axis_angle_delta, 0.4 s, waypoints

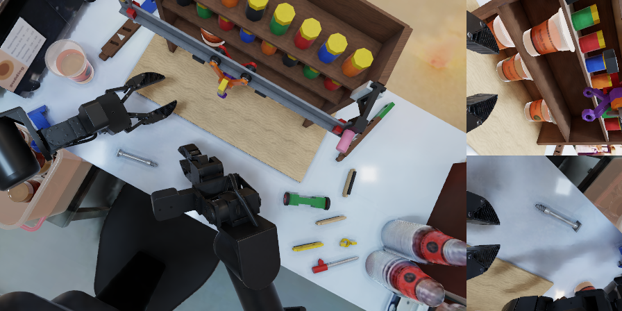R 333 26 102, 19 56 -81, 73 47 49, 25. L 442 132 149, 81 -48 -33, -56 -79 -24, 52. Camera 303 -47 840, 12 -4 -99, 47 -88 9

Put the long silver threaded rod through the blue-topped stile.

right position: -2.6 1.9 -3.6; rotation: 0.61 0.79 -0.11 26.4; gripper: 2.6
left position: 0.0 0.0 0.0; rotation: -0.57 0.77 -0.28 0.2; gripper: 5.2
